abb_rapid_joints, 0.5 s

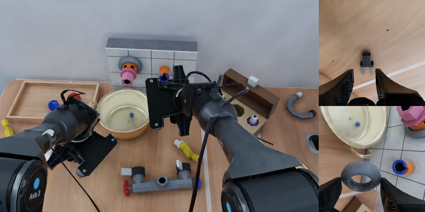R joints 11 80 -48 6 24 -91, 347 -47 146, 60 22 -77, 76 14 64, 56. L joints -7 81 -36 29 43 96, 238 211 57, 19 33 -92, -87 49 0, 33. Camera -133 -41 702, 64 4 -77, 6 -100 0
T_ROB_R: MoveAbsJ [10.8,79.7,-48.2,6.0,24.2,-91.4], vmax, fine, tool0;
T_ROB_R: g_MoveTo 55.8;
T_ROB_L: MoveAbsJ [-6.5,80.7,-35.5,28.5,43.3,95.5], vmax, fine, tool0;
T_ROB_L: g_MoveTo 32.8;

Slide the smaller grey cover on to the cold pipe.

T_ROB_R: MoveAbsJ [16.3,79.1,-38.5,36.6,-4.1,-78.4], vmax, fine, tool0;
T_ROB_R: g_MoveTo 15.1;
T_ROB_L: g_MoveTo 32.2;
